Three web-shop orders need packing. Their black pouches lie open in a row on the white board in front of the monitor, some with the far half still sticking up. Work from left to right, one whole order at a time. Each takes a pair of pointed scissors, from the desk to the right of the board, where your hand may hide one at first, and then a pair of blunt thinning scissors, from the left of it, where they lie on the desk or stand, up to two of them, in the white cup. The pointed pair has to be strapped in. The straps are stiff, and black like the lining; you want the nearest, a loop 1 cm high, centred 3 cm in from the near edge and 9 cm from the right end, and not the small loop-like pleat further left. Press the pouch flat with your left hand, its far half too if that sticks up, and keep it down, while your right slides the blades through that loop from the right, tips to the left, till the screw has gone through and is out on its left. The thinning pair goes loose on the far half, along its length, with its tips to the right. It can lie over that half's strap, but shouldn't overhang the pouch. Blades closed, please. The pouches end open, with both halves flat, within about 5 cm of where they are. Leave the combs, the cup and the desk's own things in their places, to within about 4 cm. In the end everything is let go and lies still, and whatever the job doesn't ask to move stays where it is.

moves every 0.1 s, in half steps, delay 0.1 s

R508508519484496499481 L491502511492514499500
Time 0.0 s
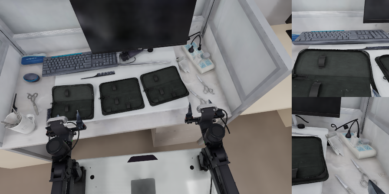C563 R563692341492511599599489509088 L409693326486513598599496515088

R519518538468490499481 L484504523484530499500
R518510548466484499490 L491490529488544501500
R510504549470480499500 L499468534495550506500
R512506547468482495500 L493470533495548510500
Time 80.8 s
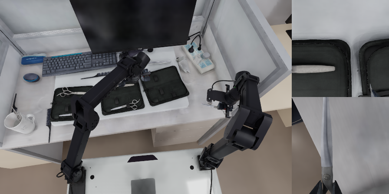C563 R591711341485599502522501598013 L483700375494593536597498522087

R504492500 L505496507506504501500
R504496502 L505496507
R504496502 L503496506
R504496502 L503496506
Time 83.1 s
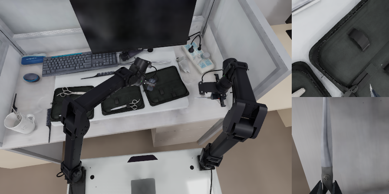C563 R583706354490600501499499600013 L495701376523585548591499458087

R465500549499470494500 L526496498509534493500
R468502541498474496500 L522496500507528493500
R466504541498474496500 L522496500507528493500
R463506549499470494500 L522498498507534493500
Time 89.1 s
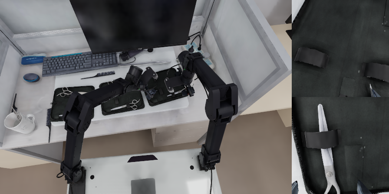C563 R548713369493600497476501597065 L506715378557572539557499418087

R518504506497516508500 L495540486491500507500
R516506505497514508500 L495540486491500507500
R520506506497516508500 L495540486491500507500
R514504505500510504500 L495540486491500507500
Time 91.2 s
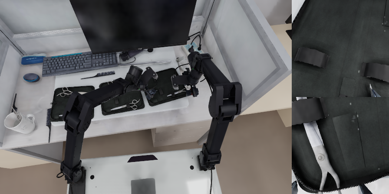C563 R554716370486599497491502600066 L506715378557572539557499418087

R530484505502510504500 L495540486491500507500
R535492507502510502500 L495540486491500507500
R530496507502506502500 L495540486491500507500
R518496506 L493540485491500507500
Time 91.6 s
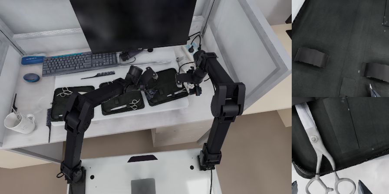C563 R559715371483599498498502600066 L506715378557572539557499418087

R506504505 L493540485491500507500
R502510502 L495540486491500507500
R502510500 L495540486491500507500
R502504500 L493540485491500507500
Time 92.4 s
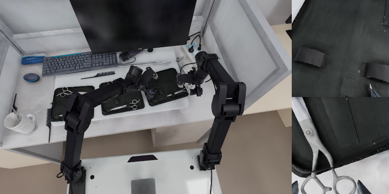C563 R560718372483598498499502600063 L506715378557572539557499418087

R500496500502500500488 L495540486491500507500
R500496500500500500488 L495540486491500507500
R500496500500500500488 L493540485491500507500
R500496502502500500494 L495540486491500507500
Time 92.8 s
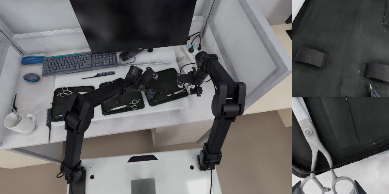C563 R560718372483598499499501600056 L506715378557572539557499418087

R500498500500500500494 L495540486491500507500
R500500500500500500494 L493540485491500507500
R500500500500500500504 L493540485491500507500
L495540486491500507500
L495540486491500507500
R500498500 L495540486491500507500
R500494500 L495540486491500507500
R500490502499494494500 L495540486491500507500
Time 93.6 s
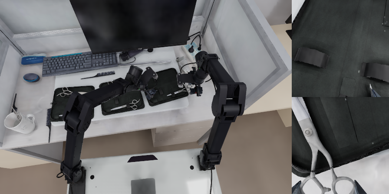C563 R560717372483598499499501600056 L506715378557572539557499418087

R500488502499490490500 L493540485491500507500
R502490502497488486500 L493540485491500507500
R502494500495488486500 L495540486491500507500
R502498498497492490500 L495540486491500507500
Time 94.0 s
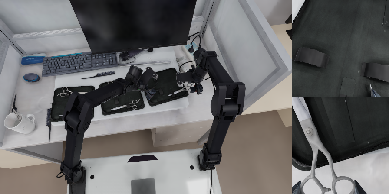C563 R560714373488599498493501600056 L506715378557572539557499418087

R502502496496496496500 L493540485491500507500
R504504498 L495540486491500507500
R504504498 L495540486491500507500
R502504498 L493540485491500507500
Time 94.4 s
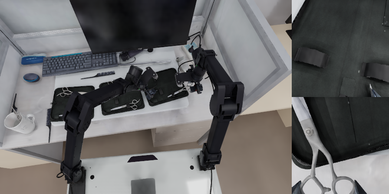C563 R560714373490600497490502600056 L506715378557572539557499418087

R502504498 L495540486491500507500
R504502498 L495540486491500507500
R502502500 L493540485491500507500
L495540486491500507500
R492504495500500500508 L495540486491500507500
R483506490 L495540486491500507500
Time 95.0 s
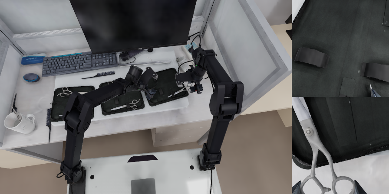C563 R560714373491600497490503599056 L506715378557572539557499418087

R473508487 L493540485491500507500
R469502489 L495540486491500507500
R471500491 L495540486491500507500
R471500491 L495540486491500507500
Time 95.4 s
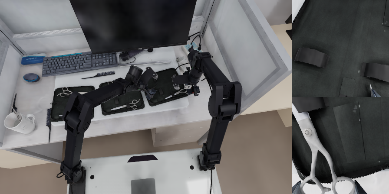C563 R555716370491600495489504599057 L506715378557572539557499418087

R471500491 L493540485491500507500
R469500489500500502500 L493540485491500507500
R463500487497500506500 L495540486491500507500
R457500484495498510500 L495540486491500507500
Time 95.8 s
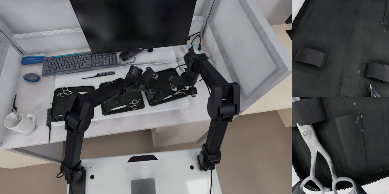C563 R554716370496600497490502600057 L506715378557572539557499418087

R451500481495498514500 L495540486491500507500
R451500481495498516500 L493540485491500507500
R448500481492496517500 L493540485491500507500
R442500479492496519500 L495540486491500507500
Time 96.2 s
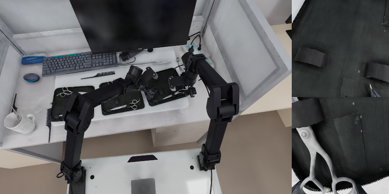C563 R554716370500600498492502600057 L506715378557572539557499418087

R438500476492496521500 L495540486491500507500
R432500474492494523500 L495540486491500507500
R434500474492494525500 L495540486491500507500
R434500474492494525500 L495540486491500507500
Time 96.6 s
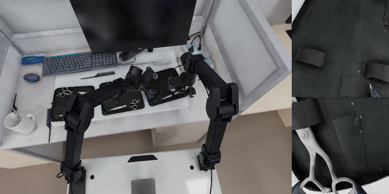C563 R554716370503600499493501600057 L506715378557572539557499418087

R434500474489492527500 L495540486491500507500
R434500474489492527500 L495540486491500507500
R434500474489492527500 L493540485491500507500
R434500474489492527500 L493540485491500507500
R434500474489492527500 L495540486491500507500
R434500474489492527500 L495540486491500507500
R450500481491492527500 L493540485491500507500
R463500487491492527500 L495540486491500507500
R471500489494492526500 L495540486491500507500
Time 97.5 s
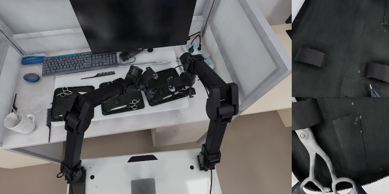C563 R554716370503600499493501600057 L506715378557572539557499418087

R479500492494494524500 L493540485491500507500
R478500494494496518500 L495540486491500507500
R482502494497496514500 L495540486491500507500
R488502497497496512500 L493540485491500507500
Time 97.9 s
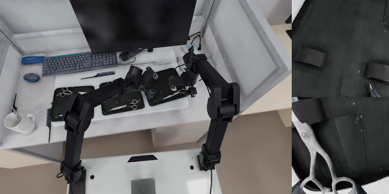C563 R554716370497600498491502600056 L506715378557572539557499418087

R494502499497498512500 L493540485491500507500
R498502502499498510500 L495540486491500507500
R502500502499498506500 L495540486491500507500
R502502502 L495540486491500507500
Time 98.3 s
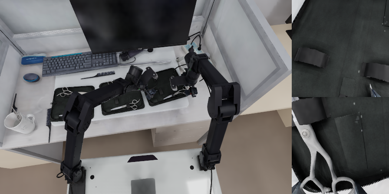C563 R554717370493600497490502599056 L506715378557572539557499418087

R502502502 L495540486491500507500
L493540485491500507500
L493540485491500507500
L495540486491500507500
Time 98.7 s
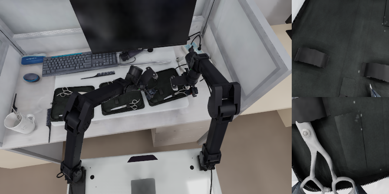C563 R554717370492600497489502599056 L506715378557572539557499418087

L495540486491500507500
L495540486491500507500
L495540486491500507500
L493540485491500507500
L493540485491500507500
L495540486491500507500
L495540486491500507500
R500500500501500492500 L493540485491500507500
R500498500501500484500 L493540485491500507500
R502498498501500484500 L495540486491500507500
R502498498501502490500 L495540486491500507500
R492498497 L493540485491500507500
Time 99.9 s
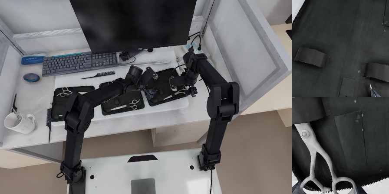C563 R554717370498600497488503599056 L506715378557572539557499418087

R485498493 L493540485491500507500
R477498490 L495540486491500507500
R469498487498500502500 L495540486491500507500
R463498485495498508500 L495540486491500507500
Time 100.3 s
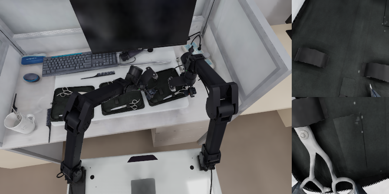C563 R554717370502600498490502599056 L506715378557572539557499418087

R456498480493498513500 L493540485491500507500
R452498479493498515500 L493540485491500507500
R452498479492496517500 L495540486491500507500
R448498477492494519500 L495540486491500507500
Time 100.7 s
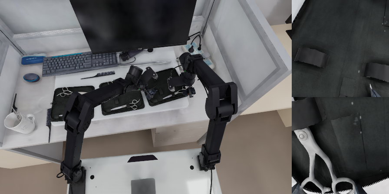C563 R554717370505600499493502600056 L506715378557572539557499418087

R442498475492494521500 L493540485491500507500
R436500472492494523500 L495540486491500507500
R430500472492492523500 L495540486491500507500
R432498472490492525500 L493540485491500507500
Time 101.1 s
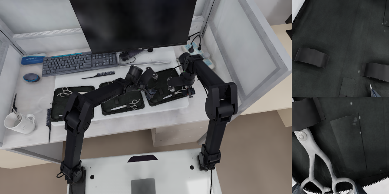C563 R554717370506600500494501600056 L506715378557572539557499418087

R432498472489492527500 L493540485491500507500
R432498470489492527500 L495540486491500507500
R432498472489492527500 L495540486491500507500
R432498472489490527500 L493540485491500507500
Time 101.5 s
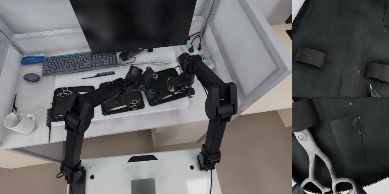C563 R554717370507600500494501600056 L506715378557572539557499418087

R432498472489490527500 L493540485491500507500
R432498472489490527500 L495540486491500507500
R432498472489490527500 L495540486491500507500
R456498478494490518500 L495540486491500507500
R479496486499490506500 L493540485491500507500
R495496493502490498500 L493540485491500507500
R510494499503492492500 L495540486491500507500
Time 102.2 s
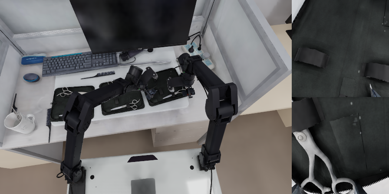C563 R554717370508600501493499600056 L506715378557572539557499418087

R508492499503494492500 L493540485491500507500
R508490499505496492500 L493540485491500507500
R504490498505496494500 L495540486491500507500
R500492500 L495540486491500507500
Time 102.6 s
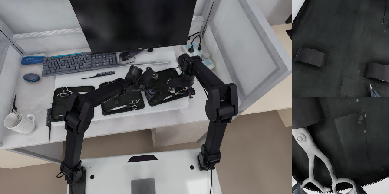C563 R554717370510599502490499600056 L506715378557572539557499418087

R490492495 L493540485491500507500
R483492492 L493540485491500507500
R477492490 L495540486491500507500
R471494485500500504500 L495540486491500507500
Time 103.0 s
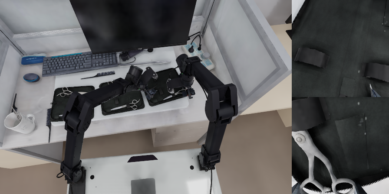C563 R554717370513599504489497599056 L506715378557572539557499418087

R463496483495500514500 L493540485491500507500
R458498480490498519500 L493540485491500507500
R456498480488498521500 L495540486491500507500
R455498482490496521500 L493540485491500507500
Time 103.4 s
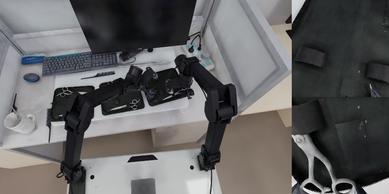C563 R553716369514599503490498600057 L506715378558572539557499418087

R452498479490496525500 L493540485491500507500
R446500477489496527500 L493540485491500507500
R440500476489496531500 L493540485491500507500
R436500476487496533500 L493540485491500507500
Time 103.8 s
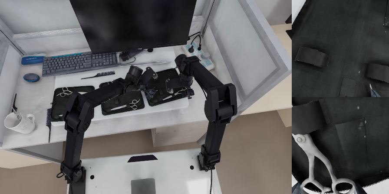C563 R553716369513599502491499600057 L506715378558572539557499418087

R436500476489496531500 L493540485491500507500
R438500476489496529500 L493540485491500507500
R438500478489496529500 L493540485491500507500
R440500478489496529500 L493540485491500507500
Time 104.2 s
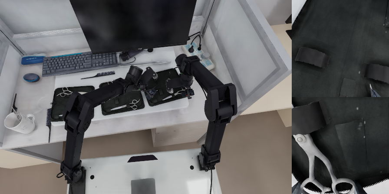C563 R553716368512599501492500600057 L506715378558572539557499418087

R440498478491494529500 L493540485491500507500
R440498478491494527500 L493540485491500507500
R444500479492494525500 L493540485491500507500
R444500479492494525500 L493540485491500507500
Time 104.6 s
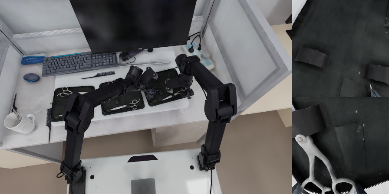C563 R552716368510599500492500600056 L506715378558572539557499418087

R459498484494496520504 L493540485491500507500
R471500489497498514500 L493540485491500507500
R481500492497500508500 L493540485491500507500
R486500495499500506500 L493540485491500507500
R492500495499498506500 L493540485491500507500
R496500498499498506500 L493540485491500507500
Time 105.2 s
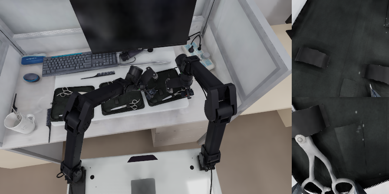C563 R552716368510599501492500600056 L506715378558572539557499418087

R502500498497500506500 L493540485491500507500
R504500498497498506500 L493540485491500507500
R504500500497498506514 L493540485491500507500
R504500500500498504511 L493540485491500507500
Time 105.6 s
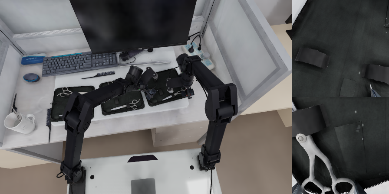C563 R552716368507600499492501600058 L506715378558572539557499418087

R502500500499500514506 L493540485491500507500
R501500506500500524500 L493540485491500507500
R501502506501500528500 L493540485491500507500
R500504504502498524500 L493540485491500507500
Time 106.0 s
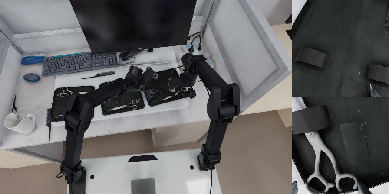C563 R552716367495600496492503600066 L506715378558572539557499418087

R500506504501498514500 L493540485491500507500
R500508504 L493540485491500507500
R500506504 L493540485491500507500
R500506504 L493540485491500507500
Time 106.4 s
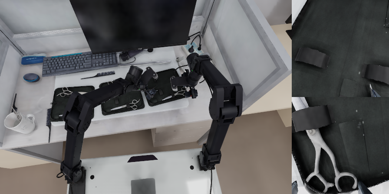C563 R552716368486599496492503600066 L506715378558572539557499418087

R500506504 L493540485491500507500
R500506504 L493540485491500507500
R500506504 L493540485491500507500
R500506504 L493540485491500507500
R500506504 L493540485491500507500
R500506504 L493540485491500507500
R500506504 L493540485491500507500
R500506504 L493540485491500507500
R500502504 L493540485491500507500
R500498504 L493540485491500507500
R500500504502498498500 L493540485491500507500
R499500506502494500500 L493540485491500507500
R499500506502494500494 L493540485491500507500
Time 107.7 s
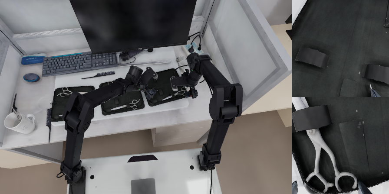C563 R552716368486599496491503600066 L506715378558572539557499418087

R498500504502496500494 L493540485491500507500
R498500502502498500488 L493540485491500507500
R498500500500500500488 L493540485491500507500
R500500498500500500488 L493540485491500507500
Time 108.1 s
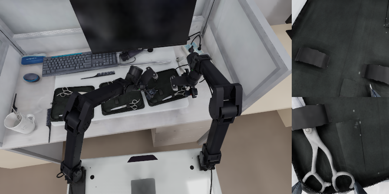C563 R553716369486599497490502599057 L506715378558572539557499418087

R500500498500500500488 L493540485491500507500
R498500498500500500494 L493540485491500507500
R500500498500500500494 L493540485491500507500
R500500498500500500494 L493540485491500507500
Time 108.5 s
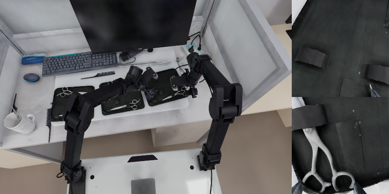C563 R553716369486599497490502599056 L506715378558572539557499418087

R500500500500500500504 L493540485491500507500
L493540485491500507500
L493540485491500507500
L493540485491500507500
R500498500 L493540485491500507500
L493540485491500507500
L493540485491500507500
L493540485491500507500
L493540485491500507500
L493540485491500507500
L493540485491500507500
L493540485491500507500
L493540485491500507500
R498498500498500496500 L493540485491500507500
R496498498499500494500 L493540485491500507500
R490498497 L493540485491500507500
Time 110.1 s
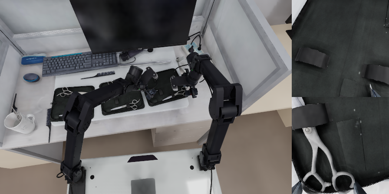C563 R553716368487599497489502599056 L506715378558572539557499418087

R488500495 L493540485491500507500
R483500492498504500500 L493540485491500507500
R481500490496506500500 L493540485491500507500
R475500488496506502500 L493540485491500507500
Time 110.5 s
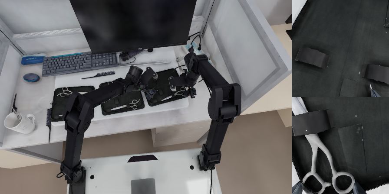C563 R551716368490599497491503600056 L506715378558572539557499418087

R473500487496504504500 L493540485491500507500
R477500490498504504500 L493540485491500507500
R481500490 L493540485491500507500
R481498492500504502500 L493540485491500507500
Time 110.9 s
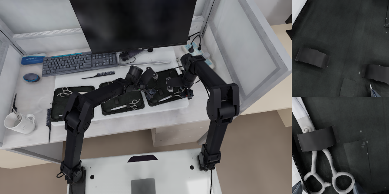C563 R548717366490599495493505600056 L506715378558572539557499418087

R479498492 L493540485491500507500
R482498494 L493540485491500507500
R488498497 L493540485491500507500
R490498499 L493540485491500507500
